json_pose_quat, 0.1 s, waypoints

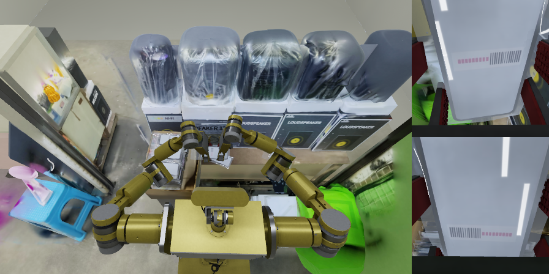R 446 -17 347, 6 17 -98, -100 5 -5, 78. L 441 33 359, 14 -27 -95, 99 -4 16, 81. Camera -128 23 1432, 53 3 -85, 2 -100 -2
{"right": {"position": [0.446, -0.017, 0.347], "rotation": [0.081, -0.687, 0.721, 0.040], "gripper": 0.078}, "left": {"position": [0.441, 0.033, 0.359], "rotation": [0.149, 0.720, 0.677, -0.041], "gripper": 0.081}}

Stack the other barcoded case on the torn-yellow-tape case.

{"right": {"position": [0.446, -0.016, 0.347], "gripper": 0.064}, "left": {"position": [0.448, 0.033, 0.353], "rotation": [0.140, 0.719, 0.679, -0.048], "gripper": 0.083}}
